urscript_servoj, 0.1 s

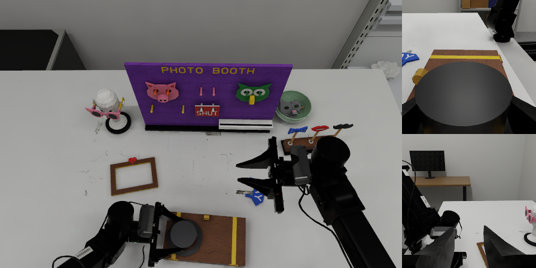R joints 15 72 64 -2 -76 -7, 238 -81 321, 2 100 0, 100 -2 0, 29. L joints -28 62 12 27 61 24, 146 66 81, -3 -98 -21, -100 3 1, 73. Camera 5 0 908, 49 1 -87, 1 -100 -1
servoj([0.2684, 1.2509, 1.1104, -0.0336, -1.3242, -0.1240]) # right
rq_move(172) # right
servoj([-0.4809, 1.0858, 0.2132, 0.4676, 1.0596, 0.4276]) # left
rq_move(44) # left

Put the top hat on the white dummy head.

rq_move(169) # right
servoj([-0.4823, 1.0644, 0.2211, 0.4403, 1.0528, 0.4277]) # left
rq_move(164) # left
